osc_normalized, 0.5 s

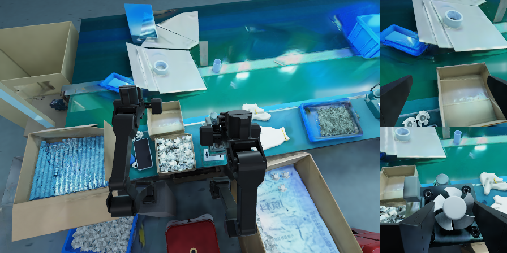R 167 -162 379, 74 1 -67, 0 -100 -1, 39. L 355 158 288, 77 -1 -64, -3 -100 -2, 86. Camera -123 -30 966, 46 -2 -89, -6 -100 -1

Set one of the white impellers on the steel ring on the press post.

[-0.013, 0.002, -0.001, 0.000, -0.030, 0.000, -0.36, 0.000, 0.000, 0.000, 0.000, 0.000, 0.000, -1.00]
